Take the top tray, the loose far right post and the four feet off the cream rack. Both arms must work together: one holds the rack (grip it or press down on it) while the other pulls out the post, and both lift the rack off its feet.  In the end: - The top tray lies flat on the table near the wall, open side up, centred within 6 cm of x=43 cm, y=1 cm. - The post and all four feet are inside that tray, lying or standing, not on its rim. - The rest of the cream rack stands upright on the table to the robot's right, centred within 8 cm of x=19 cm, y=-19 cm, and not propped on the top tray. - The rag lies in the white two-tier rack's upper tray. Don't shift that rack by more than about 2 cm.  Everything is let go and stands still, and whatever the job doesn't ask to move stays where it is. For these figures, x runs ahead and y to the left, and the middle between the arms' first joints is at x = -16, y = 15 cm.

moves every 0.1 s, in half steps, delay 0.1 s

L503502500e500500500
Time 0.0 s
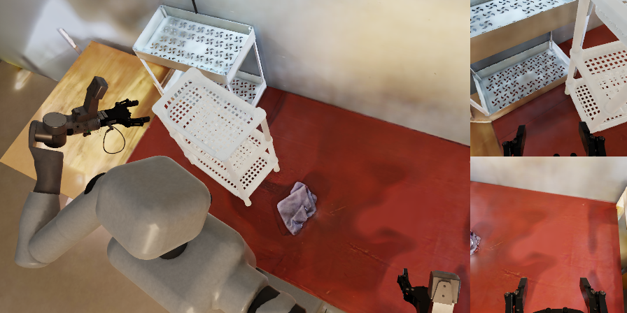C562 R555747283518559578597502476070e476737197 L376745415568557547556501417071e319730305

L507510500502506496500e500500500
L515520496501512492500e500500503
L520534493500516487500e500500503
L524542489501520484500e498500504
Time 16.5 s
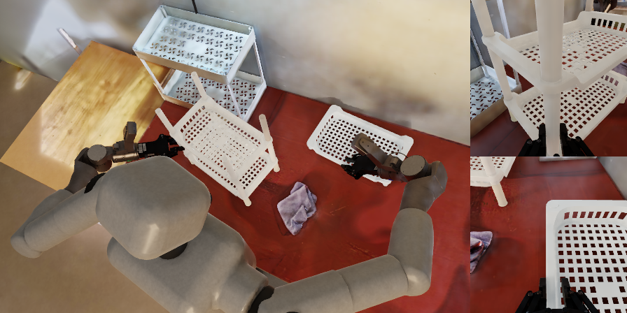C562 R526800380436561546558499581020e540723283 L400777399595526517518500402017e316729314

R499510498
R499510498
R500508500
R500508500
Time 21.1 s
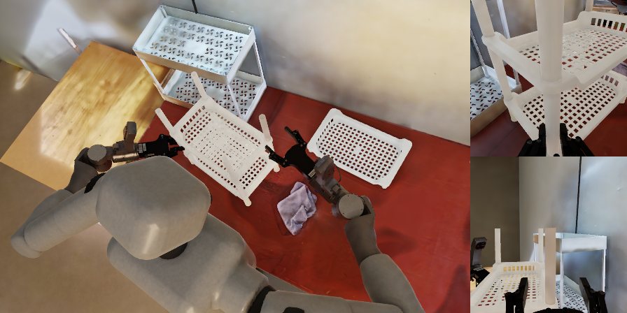C562 R478742378436471571574500567069e538737257 L400777399595526517518500402017e316729314

hold
R490496507500500500494
R484492515500500500494
R479490518500500500487
R478490521502500499487
R477490519502498499487
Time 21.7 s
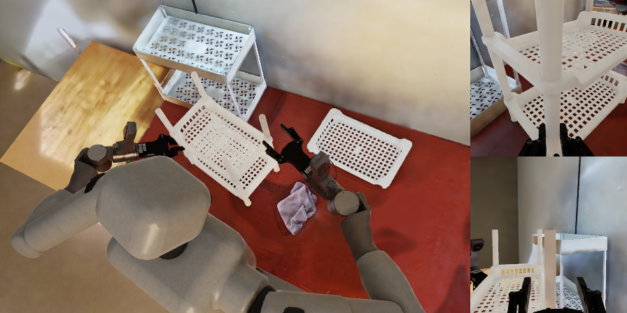C562 R475741381436471571575500567058e537738260 L400777399595526517518500402017e316729314

R478490521500500500487
R481492521500500500487
R482492516500498500487
R490498510500500500487
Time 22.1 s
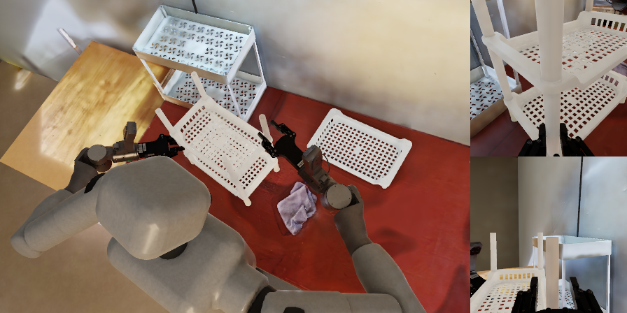C562 R471739385436470571574500567040e536739263 L400777399595526517518500402017e316729314

R498500504500500500487
R500502500499500498487
R500502500499500498487
R500502500502500499487
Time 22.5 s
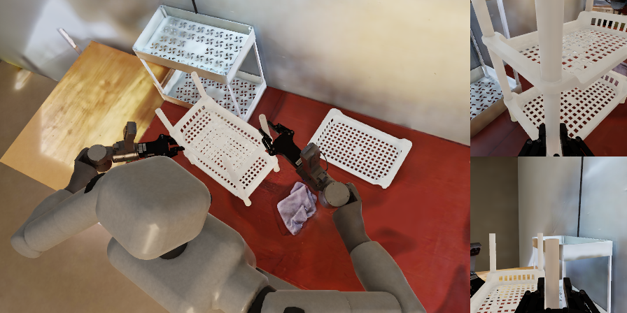C562 R470738386436470571574500567022e536740264 L400777399595526517518500402017e316729314

R499502498502500499489
R500490500500500500490
R500478500500500500494
R500470500500500500494
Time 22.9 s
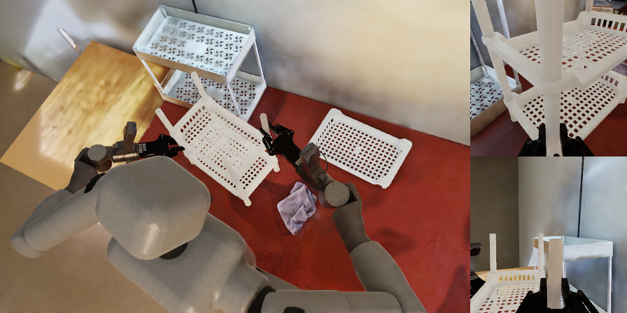C562 R470737386436470571574500567018e536739264 L400777399595526517518500402017e316729314

R500468500500500500494
R502468499500500500504
R502468499
R503468500
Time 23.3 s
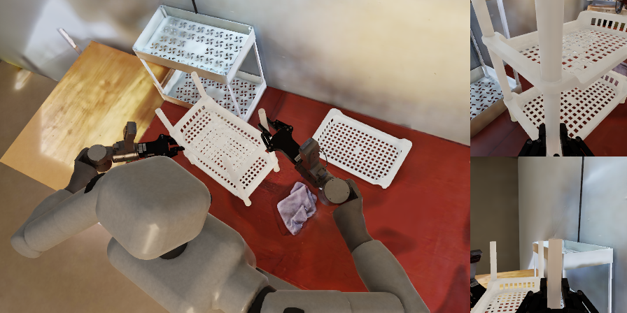C562 R470731386436470571574500567018e538737264 L400777399595526517518500402017e316729314

R500476500
R500476500
R500474500
R503468500
